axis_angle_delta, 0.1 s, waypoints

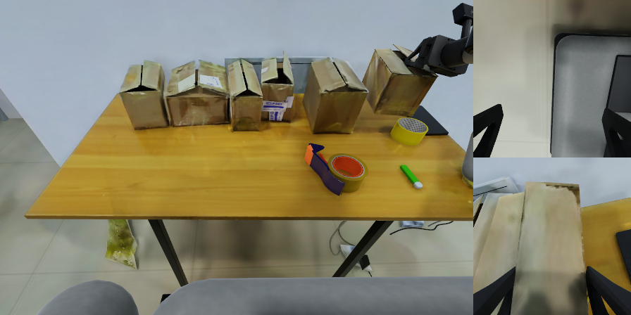R 690 -439 226, 82 8 -56, -7 -97 -24, 59. L 172 239 -340, 15 1 -99, 1 -100 0, 89. Base. Camera 63 58 481, 72 -1 -69, -1 -100 0

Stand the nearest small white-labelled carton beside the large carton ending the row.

right position: 0.0 0.0 0.0; rotation: 0.77 0.38 -0.51 0.3; gripper: 5.4
left position: 0.0 0.1 0.0; rotation: -0.03 0.97 0.23 0.8
base: 1.9 -0.1 0.0
